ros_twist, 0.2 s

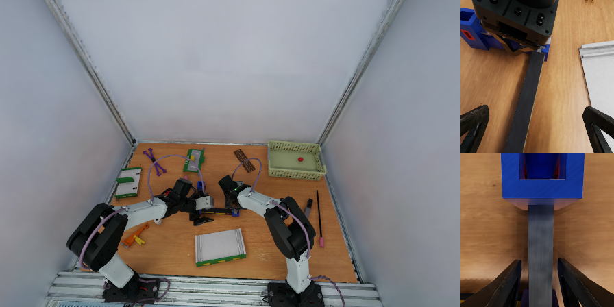R 352 -81 19, 33 -1 -94, -3 -100 0, 37. L 294 38 63, 13 -73 -66, -99 -17 -1, 92. Camera -51 -64 895, 63 2 -77, 3 -100 0

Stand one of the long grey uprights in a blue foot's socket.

right_twist: {linear: {x: 0.000, y: 0.003, z: 0.006}, angular: {x: 0.02, y: -0.05, z: 0.00}}
right_gripper: {position: 0.038}
left_twist: {linear: {x: 0.000, y: 0.000, z: 0.000}, angular: {x: 0.00, y: 0.00, z: 0.00}}
left_gripper: {position: 0.092}
